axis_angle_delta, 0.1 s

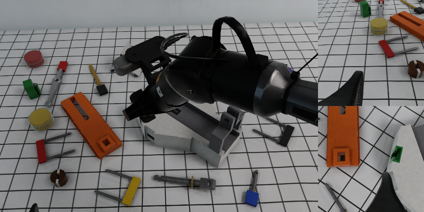R 373 71 161, 47 34 -81, 58 -82 -1, 51. L 176 310 127, 93 6 -36, 4 -100 -7, 100. Camera 17 48 581, 64 1 -77, -1 -100 -2

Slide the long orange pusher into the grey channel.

right position: -0.4 2.9 -1.9; rotation: -0.64 0.65 0.41 1.9; gripper: 5.0
